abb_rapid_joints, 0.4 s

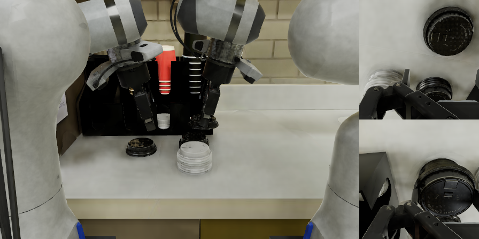R joints -1 5 22 -147 29 156 -92, 429 -41 83, 1 25 -97, -100 7 0, 75. L joints -25 -4 8 -158 -34 158 92, 396 103 85, 7 -24 -97, 98 20 2, 87. Camera -322 14 352, 94 1 -34, 1 -100 -1
T_ROB_R: MoveAbsJ [-0.7,5.1,21.9,-147.1,28.9,156.0,-92.3], vmax, fine, tool0;
T_ROB_R: g_MoveTo 74.7;
T_ROB_L: MoveAbsJ [-24.6,-3.9,8.1,-158.0,-34.1,158.1,92.2], vmax, fine, tool0;
T_ROB_L: g_MoveTo 86.8;

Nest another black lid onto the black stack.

T_ROB_R: MoveAbsJ [2.0,7.2,22.7,-147.0,26.8,159.2,-86.3], vmax, fine, tool0;
T_ROB_R: g_MoveTo 35.3;
T_ROB_L: MoveAbsJ [-23.1,2.0,9.8,-155.4,-39.7,159.0,97.9], vmax, fine, tool0;
T_ROB_L: g_MoveTo 87.6;
